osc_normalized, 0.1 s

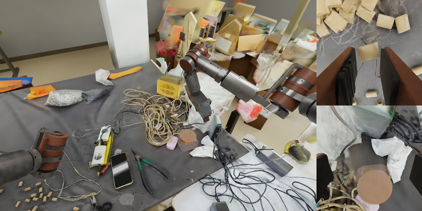R 669 -213 194, 8 -37 -93, -97 -23 1, 72. L 375 659 52, 0 1 -100, 99 -13 0, 21. Base. Camera 152 0 691, 76 -1 -65, -2 -100 -1

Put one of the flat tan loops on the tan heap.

[0.000, 0.000, 0.000, 0.000, 0.000, 0.000, -0.99, 0.000, 0.000, 0.000, 0.000, 0.000, 0.000, 0.50, 0.000, 0.000, 0.000]
